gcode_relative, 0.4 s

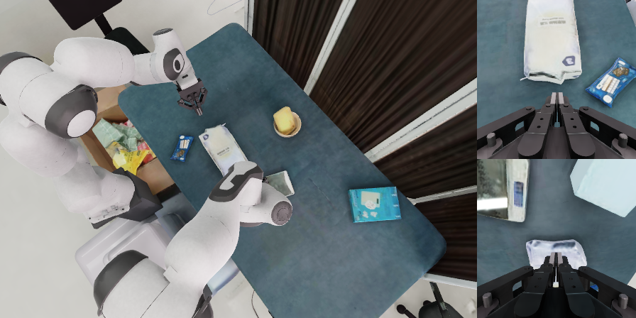R 454 -28 110, 1 50 -87, -100 2 0, 1. L 452 326 134, -2 -49 -87, -100 6 -1, 1. Camera 311 -193 1189, 15 24 -96, 84 -54 0

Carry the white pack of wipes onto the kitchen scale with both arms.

T1 G91 G1 X0.0 Y0.0 Z0.0 A0.0 B0.0 C0.0 S0.4
T2 G91 G1 X-0.2 Y-3.9 Z-10.5 A-0.2 B-0.1 C0.0 S0.0
